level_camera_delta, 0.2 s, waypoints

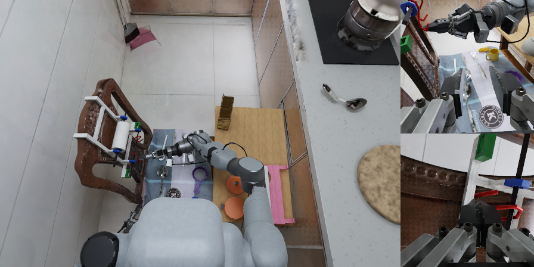R -269 1116 372, -94 -15 -29, 21 -96 -19, 4. L -220 1091 165, 24 37 90, 97 0 -26, 28. Camera 1420, 1 91 41, 100 -1 0

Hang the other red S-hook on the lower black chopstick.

R499504499499501500513 L500500500500500500501
